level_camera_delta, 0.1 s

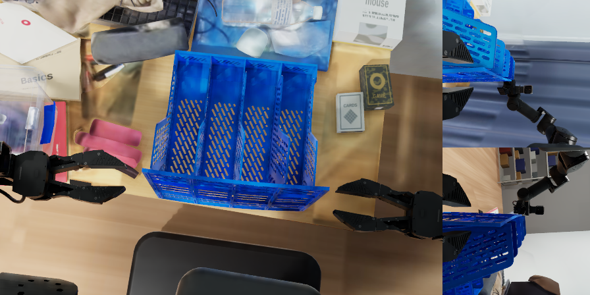R 221 866 57, -98 10 18, 19 6 98, 36. L -182 832 98, 100 5 -1, 0 -7 -100, 35. Camera 1070, 0 98 18, 100 0 0

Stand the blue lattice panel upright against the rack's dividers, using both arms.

R509498498500502499505 L492497499500498500505
